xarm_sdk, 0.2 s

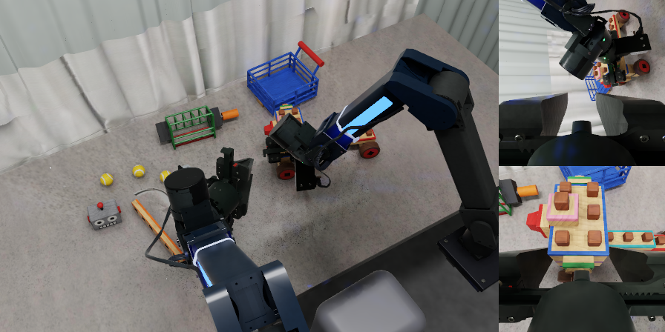R 427 -115 103, 65 -26 -72, -37 -93 1, 78. L 295 87 293, 49 -82 -31, -25 21 -95, 33. Camera -169 354 1037, 51 -29 -81, -51 -86 -1
right.set_servo_cartesian([427.1, -114.8, 102.7, 179.6, -44.2, -21.1])
right.set_gripper_position(789)
left.set_servo_cartesian([295.4, 87.3, 293.2, -107.9, -5.9, -147.2])
left.set_gripper_position(335)

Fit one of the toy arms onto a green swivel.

right.set_servo_cartesian([412.3, -106.2, 120.6, 180.3, -44.3, -21.7])
right.set_gripper_position(795)
left.set_servo_cartesian([316.3, 95.2, 282.2, -108.9, 1.3, -144.7])
left.set_gripper_position(323)
